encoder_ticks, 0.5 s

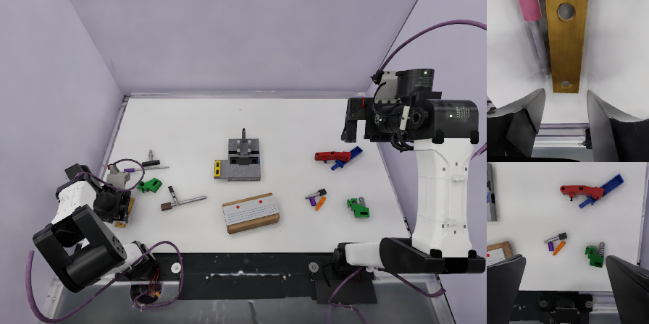R joints -1 80 111 -82 0 -3, 277 -307 343, 63 -1 -78, 0 -100 1, 90. L joints 37 77 41 -47 6 42, 155 430 31, 15 -1 -99, -8 -100 0, 51. Camera -109 13 853, 51 -1 -86, -1 -100 1
2032,2953,3309,1116,2044,2014,90,2464,2921,2516,1511,2118,2526,51

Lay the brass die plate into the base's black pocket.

2032,2953,3309,1116,2044,2014,90,2467,2934,2480,1559,2121,2528,50
